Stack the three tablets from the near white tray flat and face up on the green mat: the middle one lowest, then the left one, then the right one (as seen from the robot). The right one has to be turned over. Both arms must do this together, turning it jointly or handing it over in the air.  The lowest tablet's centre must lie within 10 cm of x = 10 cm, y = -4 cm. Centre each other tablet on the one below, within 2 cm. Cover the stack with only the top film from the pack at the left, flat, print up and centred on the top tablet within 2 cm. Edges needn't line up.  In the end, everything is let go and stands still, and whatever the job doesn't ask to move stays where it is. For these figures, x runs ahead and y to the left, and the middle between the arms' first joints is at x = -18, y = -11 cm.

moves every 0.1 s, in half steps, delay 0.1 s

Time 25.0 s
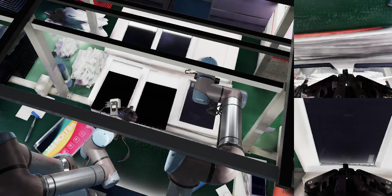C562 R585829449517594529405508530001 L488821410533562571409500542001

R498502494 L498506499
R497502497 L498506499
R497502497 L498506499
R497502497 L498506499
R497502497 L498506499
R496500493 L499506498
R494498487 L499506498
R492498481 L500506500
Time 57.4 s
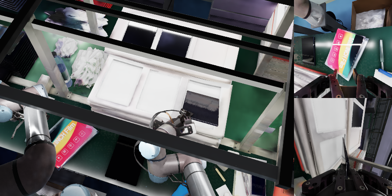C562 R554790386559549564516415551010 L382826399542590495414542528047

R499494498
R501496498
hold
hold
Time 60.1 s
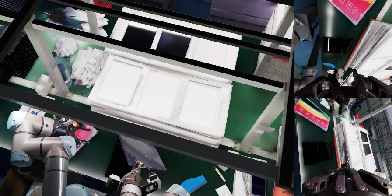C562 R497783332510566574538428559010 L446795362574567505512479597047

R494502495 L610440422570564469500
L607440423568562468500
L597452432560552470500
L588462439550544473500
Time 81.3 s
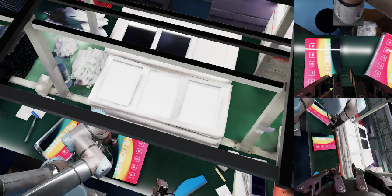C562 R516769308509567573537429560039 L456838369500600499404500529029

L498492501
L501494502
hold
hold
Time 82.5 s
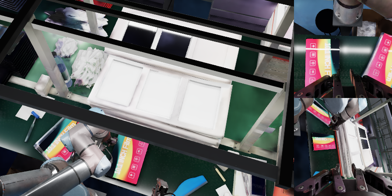C562 R516769308509567573537429560039 L456836369500600500404500529029

hold
hold
hold
hold
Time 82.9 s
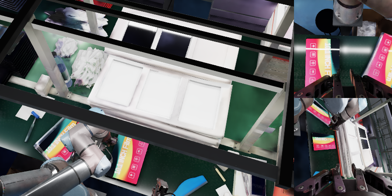C562 R516769308509567573537429560039 L456836369500600500404500529029

hold
hold
hold
hold
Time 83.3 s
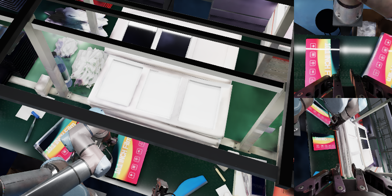C562 R516769308509567573537429560039 L456836369500600500404500529029

done
